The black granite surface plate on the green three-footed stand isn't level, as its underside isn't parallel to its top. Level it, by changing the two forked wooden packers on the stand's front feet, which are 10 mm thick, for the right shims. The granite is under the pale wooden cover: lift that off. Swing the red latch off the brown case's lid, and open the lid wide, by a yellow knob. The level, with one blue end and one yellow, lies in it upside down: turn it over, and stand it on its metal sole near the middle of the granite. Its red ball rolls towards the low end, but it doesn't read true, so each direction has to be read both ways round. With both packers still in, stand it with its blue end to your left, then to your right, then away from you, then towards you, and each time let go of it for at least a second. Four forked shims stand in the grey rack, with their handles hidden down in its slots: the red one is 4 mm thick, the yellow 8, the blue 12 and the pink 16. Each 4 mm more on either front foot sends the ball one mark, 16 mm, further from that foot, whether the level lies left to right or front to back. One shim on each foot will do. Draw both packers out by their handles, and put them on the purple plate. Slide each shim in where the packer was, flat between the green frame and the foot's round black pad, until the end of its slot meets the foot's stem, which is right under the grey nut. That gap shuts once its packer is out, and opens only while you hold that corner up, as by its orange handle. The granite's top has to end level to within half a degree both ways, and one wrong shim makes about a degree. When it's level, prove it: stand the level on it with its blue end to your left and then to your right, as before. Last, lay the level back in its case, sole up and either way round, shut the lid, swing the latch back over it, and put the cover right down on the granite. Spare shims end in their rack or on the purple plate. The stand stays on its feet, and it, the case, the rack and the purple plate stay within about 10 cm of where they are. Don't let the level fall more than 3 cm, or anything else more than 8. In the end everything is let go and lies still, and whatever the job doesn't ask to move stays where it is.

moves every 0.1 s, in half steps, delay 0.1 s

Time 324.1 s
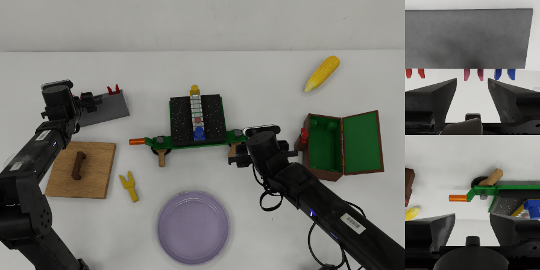C562 R533686342495571571400497497053 L393701389480561577403499475050

L495522522
L495516519
L496510514
L496506508
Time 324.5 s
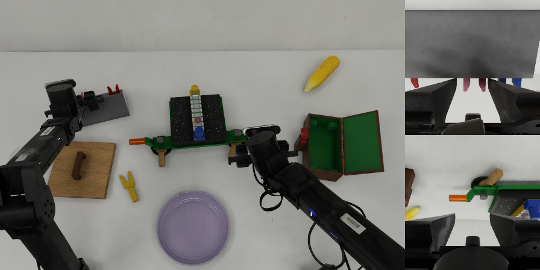C562 R533686342495571571400497497053 L392705393479561576404499474050

L497502503500498500460
L498500501500498500460
L500500500500498500464
L503502500500500500467
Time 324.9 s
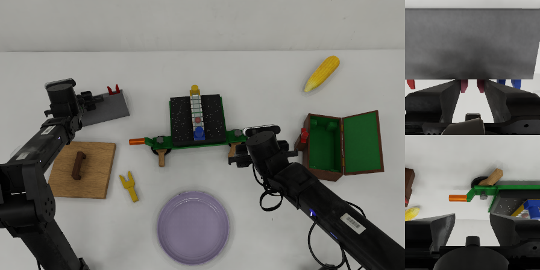C562 R533686342495571571400497497053 L391705393478561576404499473034

L503502500500500500467
L503500500500500500467
L503494503
L501486507
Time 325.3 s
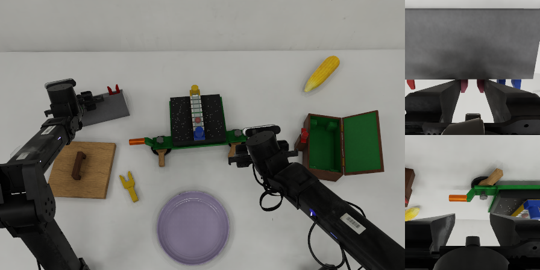C562 R533686342495571571400497497053 L391705393477561576404499472034

L496462517
L493436526
L491406536
L491392539507500499490
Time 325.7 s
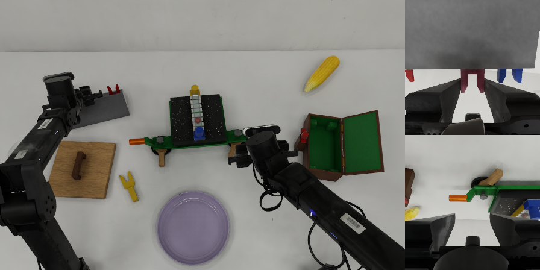C562 R533686342495571571400497497053 L391699396478563574404498473034

L500412503495498497490
L507436468482496494490
L523466418471496490490
L536476390468496490490
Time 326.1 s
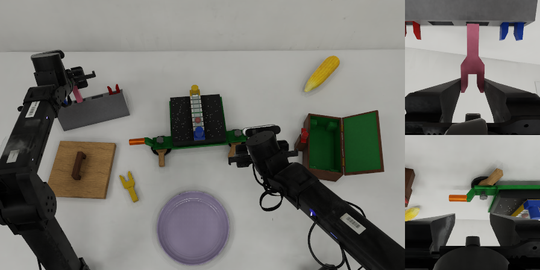C562 R533686342495571571400497497053 L392685396480567571404500472034

L544490371467494488490
L544500365464494488490
L544506362464494488490
L544504362464494488490
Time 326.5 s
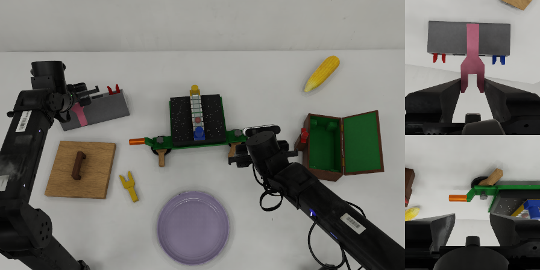C562 R533686342495571571400497497053 L402682372485582555404502471034

L544502362464494488490
L545504359464494488490
L545506359464494488490
L546506361464494488490
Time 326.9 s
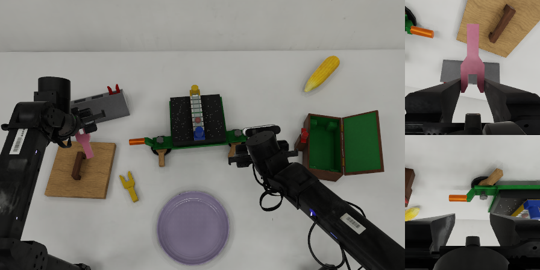C562 R533686342495571571400497497053 L412682343491594533405502468034

L542528372463492489490
L537548381461492488490
L530580398460494489490
L526598412461494488490
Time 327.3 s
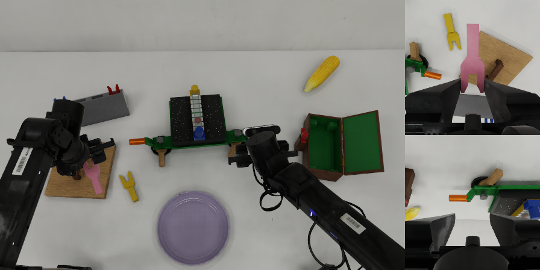C562 R533686342495571571400497497053 L420689324497599512407502464034

L524610423461494488490
L525610430464494488490
L521596441471496490490
L516582453477496491490
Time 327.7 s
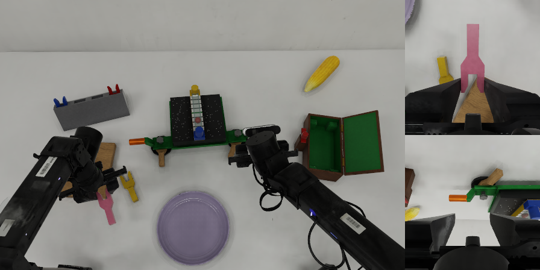C562 R533686342495571571400497497053 L425710308505599487408499461034

L508558472488498495490
L503544485493498498490
L500526490
L500516490
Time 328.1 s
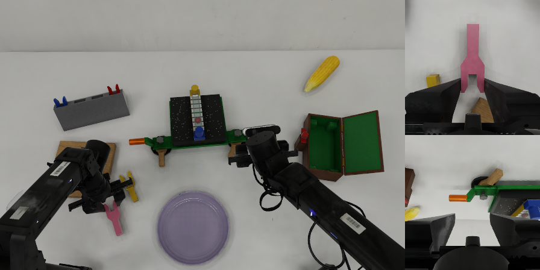C562 R533686342495571571400497497053 L426722305508598481408500460034

L500504490497500500517
L498500488496500501517
L498498488496500501514
L495498488
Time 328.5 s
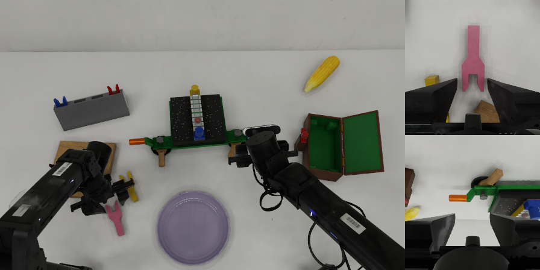C562 R533686342495571571400497497053 L427723305509598481408500460048

L495498488
L495498488
L497498490
L496500493
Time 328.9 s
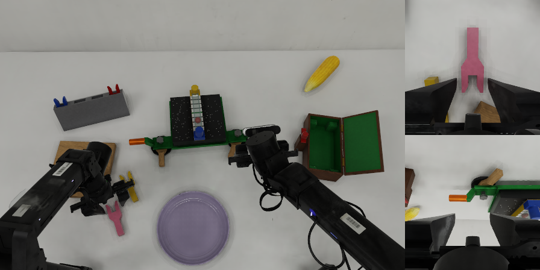C562 R533686342495571571400497497053 L427723304509598480408500460049

L497500497
hold
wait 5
L498488501
L498476504
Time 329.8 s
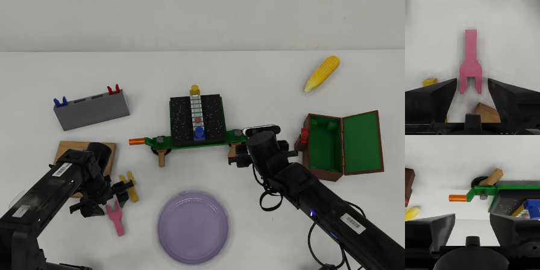C562 R533686342495571571400497497053 L427722303508597479409499460050

L498456510503508497494
L499444514509518495494
L502448522515534490500
L506458529520546486500
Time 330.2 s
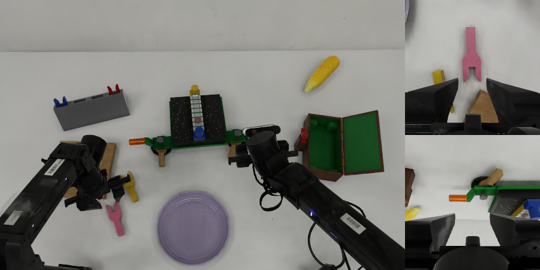C562 R533686342495571571400497497053 L426713307508598484405503468044

L512472539523554484500
L515482550527560483500
L516488557529562481500
L517490561530562483500
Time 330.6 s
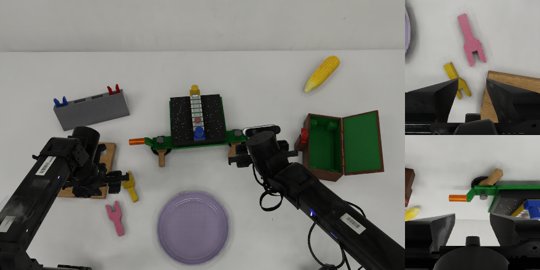C562 R533686342495571571400497497053 L427710315513599493401513498044

R483504498500500500486 L520490562530560483500
R466508497497500500486 L520488562530560480500
R429514496497502500492 L520488562530562480500
R405520495 L520488562530562480500
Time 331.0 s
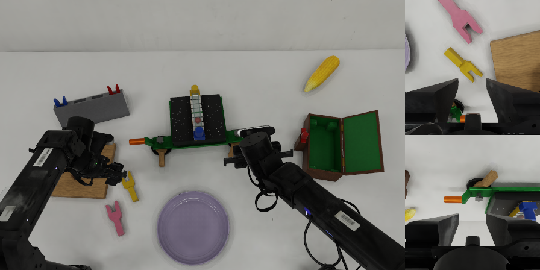C562 R528687341495571570400497496041 L429709327522597503409520536044

R386528490496502501500 L521488560530562480500
R381528491496504501500 L521488560532562479500
R379528491496504501500 L523486559532562479500
R380530490496506498500 L521486557532562479500
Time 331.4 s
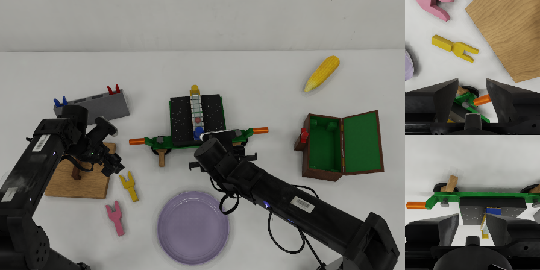C562 R505692340494573568400496495040 L432708339535593508431520569044

R380530490496506498500 L522486555532562479500
R380530490496504498500 L522486552530562480500
R390534492496504498500 L524486551530560480500
R398536493495504497500 L524488548527560480500
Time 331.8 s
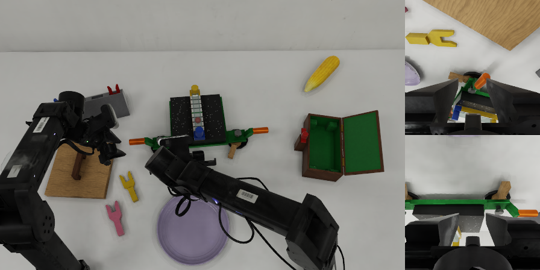C562 R479697339493574566400495495040 L435706352548587509463511592044

R431540498496504495500 L522502536522548482500
R459544503498504494500 L523514522516536484500
R484536508 L520518512508520488500
R499528508 L519516508505510491500
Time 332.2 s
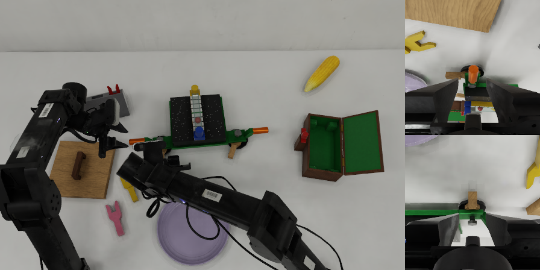C562 R465705339495576565400496496040 L439707359556583505490501599044

R504514507 L515508503502504493500
R502510506 L514502501501502494500
R504510502 L510500500501502494500
R504508502 L510500500501502494500
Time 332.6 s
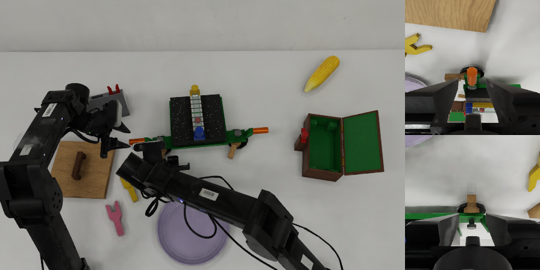C562 R465705339495576565400496497040 L440708359556582505491500600044

R504508502 L508500501501502494500
R504508502 L508500501501502494500
R503506500 L508500501
R503504500 L506500501
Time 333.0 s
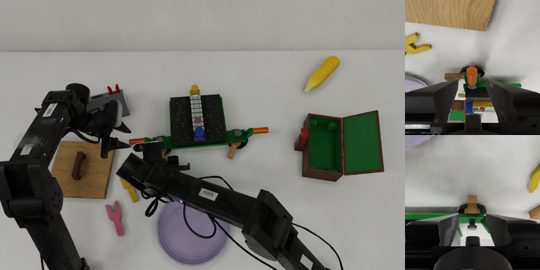C562 R465706339496576565400497497040 L441708359558582505492499600044

hold
hold
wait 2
L506506501
L510512500
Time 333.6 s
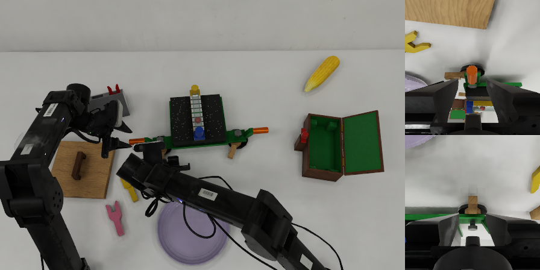C562 R465706339496576565400497497040 L441709359558581505492499600044

L517522502
L521526503
L519524505
L514518504
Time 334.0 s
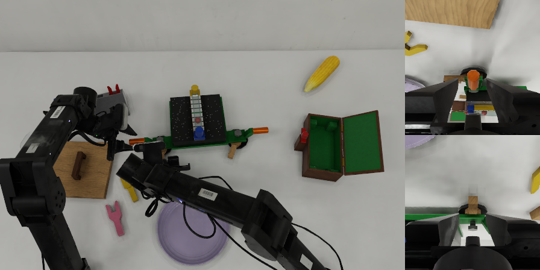C562 R465706339496576565400497497040 L445712359559581504493500600044

R499506506498500501500 L508510504
R499510511497500503500 L504506502
R497518521494498505500 L501502502500498500460
R492522525494498508500 L500502500498498501460
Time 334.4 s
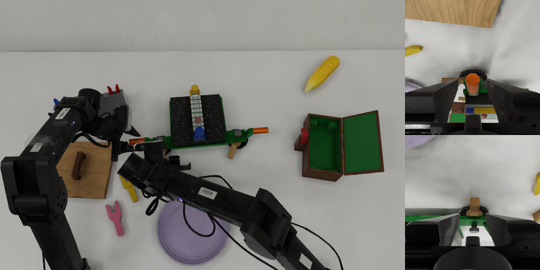C562 R466709341497577564400497498040 L446715359559581505493499600030

R491520523496498508500 L500500500499498498470
R490516516498498504500 L500500500500498500483
R490508510 L500500500500498500483
R491504505 L500500500498500501483
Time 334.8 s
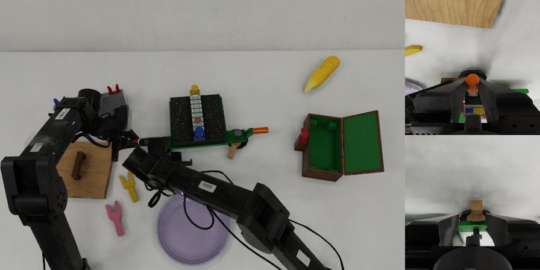C562 R466713345496578562400496499040 L446715359559581505492500600018

R491498502500496503460 L500496500
R493496501500496503460 L500492503497500503490
R493496501500498503474 L500484503494500505490
R498498501500498503485 L501476504494500508490
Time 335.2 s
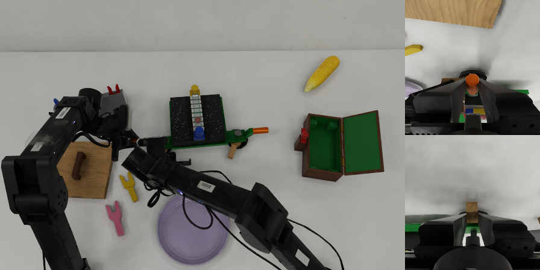C562 R465713345495578562400495497016 L446715359557582503492502600018

R498498501500498503485 L501474504494498505490
R497498500498498501485 L503474503
R499498493 L503480503
R500498484 L501482504
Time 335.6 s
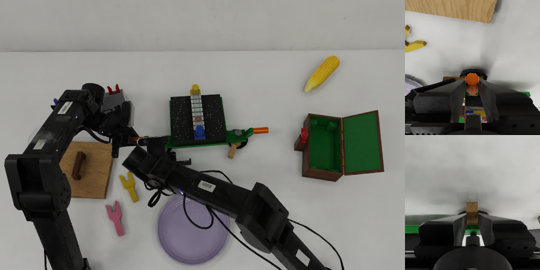C562 R465712345494578562400494497016 L446713359554584500493505600018

R502496465 L501484504
R505492447 L501484502
R511478431 L500484503
R515464428 L501484504
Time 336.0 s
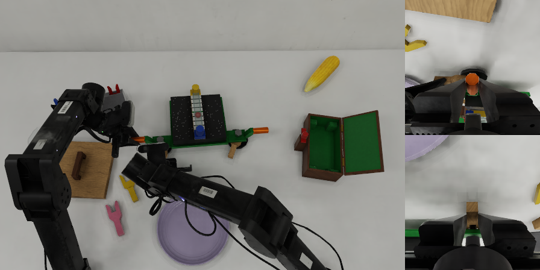C562 R466712338494579561400495496016 L446713360554584500493505600018

R531450425506500501490 L501486502
R547446425506498501490 L501488502
R565460415506498501490 L501490502
R573476406506498501490 L501490502
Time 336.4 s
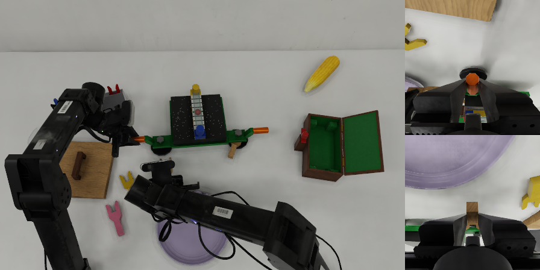C562 R473705322493579561400496493016 L446713360554584500492505600018

R576490401506496501490 L501490502
R576492401506496501490 L501492502
R573500406507496502490 L501494502
R571508410507498502490 L500496500
